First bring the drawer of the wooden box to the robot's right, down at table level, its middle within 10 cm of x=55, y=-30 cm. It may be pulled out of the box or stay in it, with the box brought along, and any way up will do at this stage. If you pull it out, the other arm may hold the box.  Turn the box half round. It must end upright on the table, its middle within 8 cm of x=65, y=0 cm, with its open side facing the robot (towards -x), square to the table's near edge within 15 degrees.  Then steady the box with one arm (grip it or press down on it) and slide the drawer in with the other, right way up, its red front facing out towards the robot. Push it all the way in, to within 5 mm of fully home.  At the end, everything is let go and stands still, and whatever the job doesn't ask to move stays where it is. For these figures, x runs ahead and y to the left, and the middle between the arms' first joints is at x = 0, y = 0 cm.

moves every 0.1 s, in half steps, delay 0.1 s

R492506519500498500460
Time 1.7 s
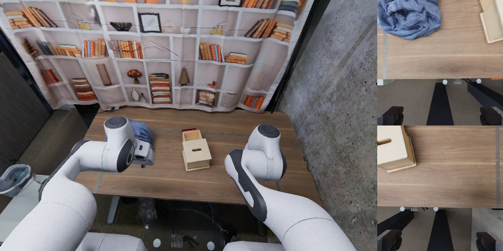C550 R568693348500600502600500494079e562610232 L445694353500600500600500492078e437610237

R484514538498498499460
R471522560497496501477
R463534581493494500500
R456540591492494502508
R452546600489496502500
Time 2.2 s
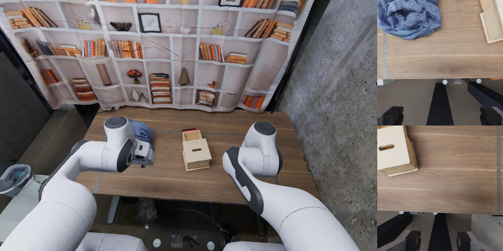C550 R565695356502600504600498498038e562607240 L445694353500600500600500492078e437610237

R451546602489496502500
R450546604489496502500
R459536579491498503500
R459536579492500502500
R460536581493500503500
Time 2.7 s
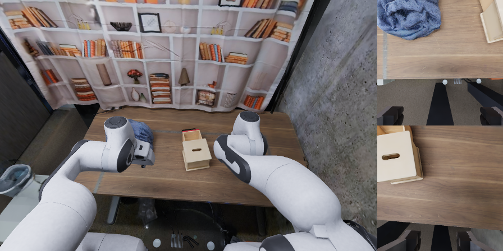C550 R559701371502600500600498502038e562603261 L445694353500600500600500492078e437610237

R455536588493498503500
R461532573494498501500
R460536577494498501500
R460538581494498501500
R457540589494498501500
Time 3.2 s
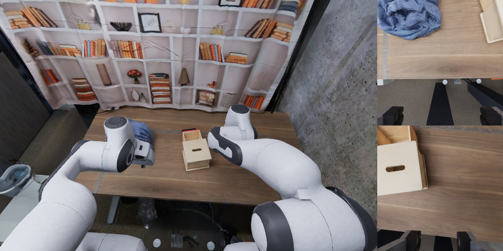C550 R554704382501600499600499505038e562603275 L445694353500600500600500492078e437610237

R465536573
R465538578494498498500
R464540582494498498500
R459542590494496498500
R467536574493498496500
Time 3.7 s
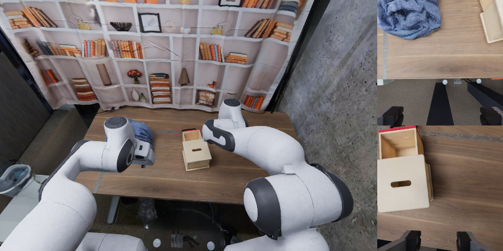C550 R547709397499600497600501508038e561607291 L445694353500600500600500492078e437610237

R468540577493498496500
R466542579492498494500
R465542585492496494500
R470536569492496494500
R468540573492496494500
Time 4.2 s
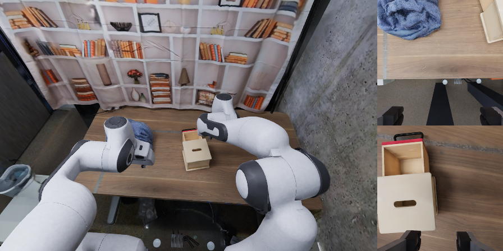C550 R541715410499600496599501511038e560613304 L445694353500600500600500492078e437610237

R468542577492496494500
R465546585493496496500
R470540569493498496500
R471546572493498496500
R469548575492498494500
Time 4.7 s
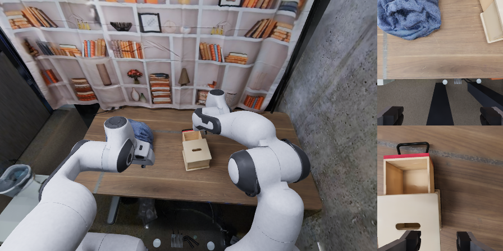C550 R536721422499600494599502514038e558622317 L445694353500600500600500492078e437610237

R466552583492496494500
R470544569494498494500
R472550570494496494500
R474550567494496494500
R475548565494498494500
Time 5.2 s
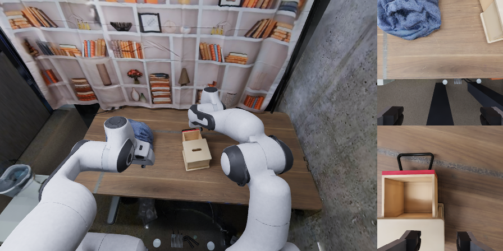C550 R531727433500600492599501517038e556632327 L445694353500600500600500492078e437610237

R481538550496498495500
R484534545496498495500
R486530539496498495500
R488526535496498495500
R488526533496498495500
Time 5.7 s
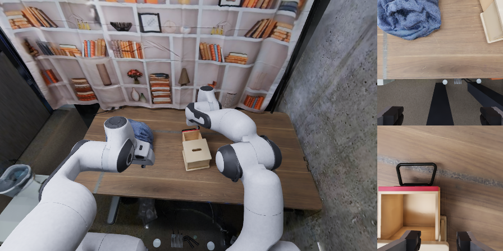C550 R527732440500600491598502517038e554642334 L445694353500600500600500492078e437610237

R491526528496498495500
R492524526496496495500
R493524524496496495500
R493522522496496495500
R493522522496496495500
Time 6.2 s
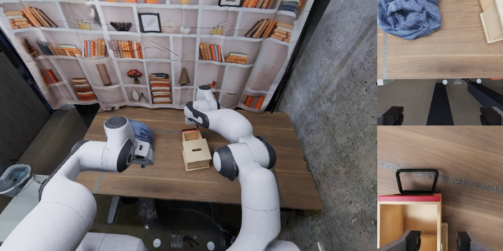C550 R526734444500599490598502518038e553647337 L445694353500600500600500492078e437610237

R496520517499496494500
R497516512499496494500
R499514509499496494500
R501510506499496494500
R501510506498496496500
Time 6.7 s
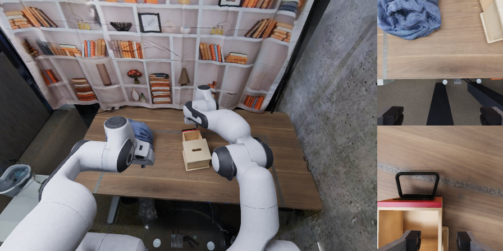C550 R525735445500599490598502518038e552650338 L445694353500600500600500492078e437610237

R502510504498498496500
R501510503496498495500
R501512503496498495500
R501512503498498496500
R499512504
R499512504
R499512504
R499512504
R501542498498498496492
R500572493498498496492
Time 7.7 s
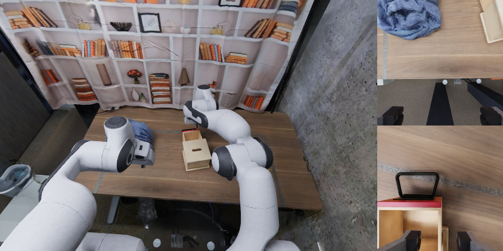C550 R525736445500599489598502518028e552651339 L445694353500600500600500492078e437610237

R500570493
R500582493
R501586491
R504576491
R504566491
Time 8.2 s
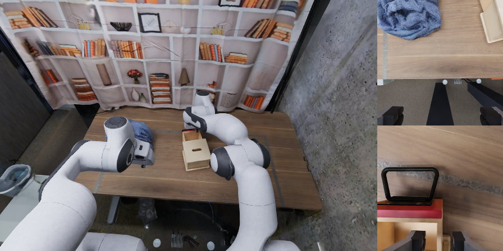C550 R525749444500599488598502518028e552655341 L445694353500600500600500492078e437610237

R504542493
R503522495
R503510495
R503504495
R503504495502498494473
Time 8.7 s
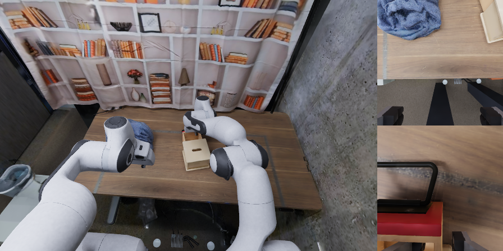C550 R525754444500599488598502518028e552658342 L445694353500600500600500492078e437610237

R503504495502498494473
R503504495501498496488
R503504495501500496495
R503504495501500496495
R503504495501500496495
R504486498514502497495
R506468499528502502495
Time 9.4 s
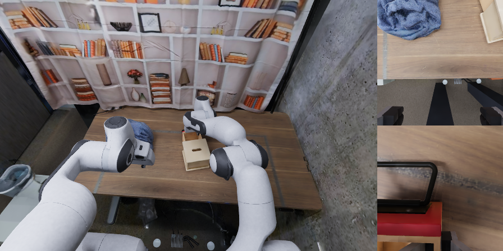C550 R525754444501599488598501519005e552657341 L445694353500600500600500492078e437610237

R508470488525504502495
R511472469514504500495
R515478450
R514482444
R512484453
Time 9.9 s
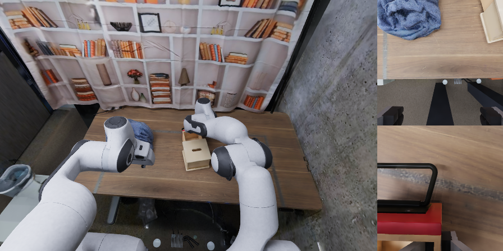C550 R525752444499600500598501519005e552651339 L445694353500600500600500492078e437610237

R514484454
R515484457
R513484458
R512484460
R513484463
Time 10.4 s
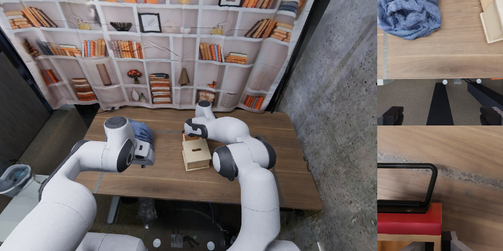C550 R526752438500600499598500519005e553645336 L445694353500600500600500492078e437610237

R512484465
R513484466
R512484467
R511484473
R509484480
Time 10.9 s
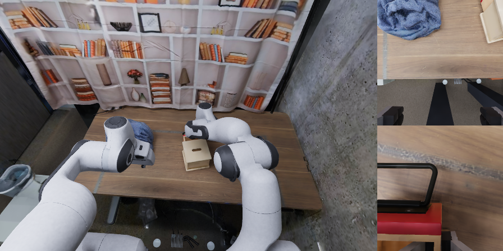C550 R527752434500600499598500519005e553642335 L445694353500600500600500492078e437610237

R508484484
R509484487
R509484487
R508484488
R508486488
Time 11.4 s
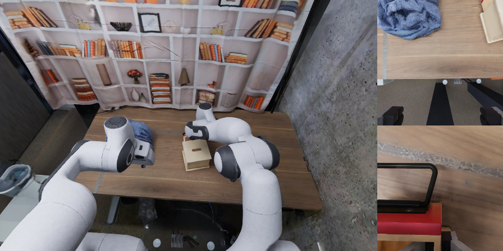C550 R527752433500600500598500518005e553642334 L445694353500600500600500492078e437610237

R505486489
R504486491
R504486491
R504486491
R504486491
R504486491
R503486492
R503486492
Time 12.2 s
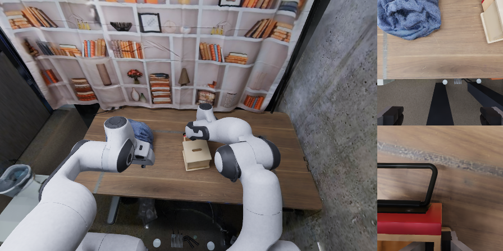C550 R528752433500600500598500517005e553641334 L445694353500600500600500492078e437610237

R502488494
R499490497
R501490498
R500492500
R500492500
R500492500
R500492500
R500492500
R498492499
R498494499
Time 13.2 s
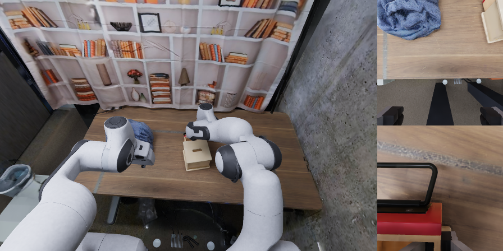C550 R528751432500600500598500517005e554640333 L445694353500600500600500492078e437610237

R498496499
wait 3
R516496491500498500495
R534492485500496500495
R563492475500494500495
R582492468500490500495
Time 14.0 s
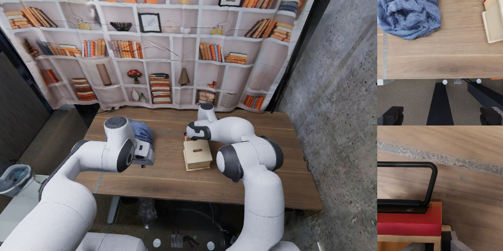C550 R530750431500600500599500517005e555638332 L445694353500600500600500492078e437610237

R572494471500490500495
R574496468500488500495
R574498468500488500495
R573498467500486500495
R579498464502486501495
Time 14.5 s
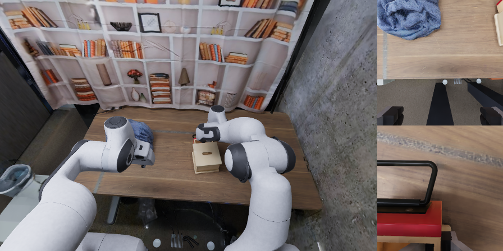C550 R544749426501600500598499519005e561633329 L445694353500600500600500492078e437610237

R587498464502486501496
R587498464502488501495
R589498464499488502495
R589498464499488502496
R583498467502488501495
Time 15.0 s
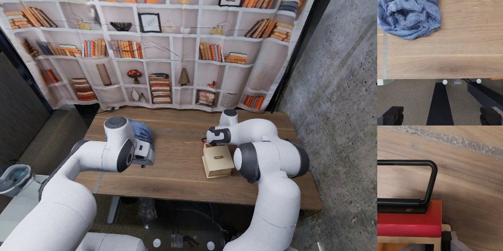C550 R561749420501600499597499523005e567629325 L445694353500600500600500492078e437610237

R576498469502488501496
R567496473502488501495
R559498477502488501495
R547498484502490501495
R539500488502490501495
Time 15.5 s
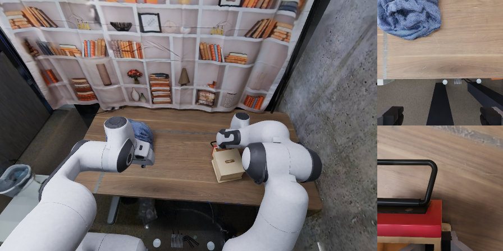C550 R574749414501600499596499526005e572626322 L445694353500600500600500492078e437610237

R533502491502490501495
R528502495502492501495
R527502496502492501495
R527504496502492501495
R524504497502492501495
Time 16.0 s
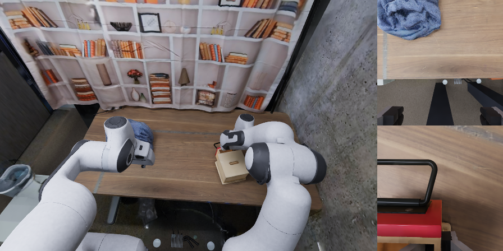C550 R579749412501600499596499528005e574625320 L445694353500600500600500492078e437610237

R520508499502492501495
R514514500502492501495
R511512502502492501495
R511512502502494501495
R511510505502494501495
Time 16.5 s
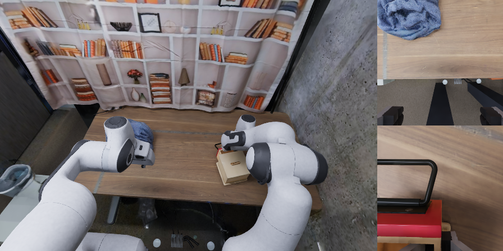C550 R580750411501600499596499528005e574625320 L445694353500600500600500492078e437610237

R511510505502494501495
R511510505501494503495
R511510505501494503495
R511510505502494501495
R511510505502494501495
R511510505502494501495
R511510505502494501495
R511510505501494503495
R511510505
R508508506
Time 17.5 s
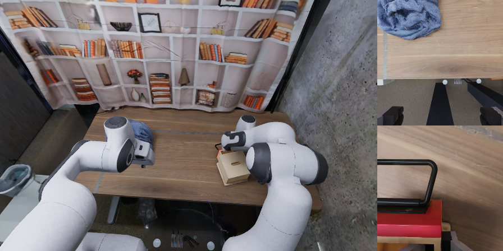C550 R580750411501600500595499530005e574625320 L445694353500600500600500492078e437610237

R506508506
R503508507
R501508506
R501508506
R501508506
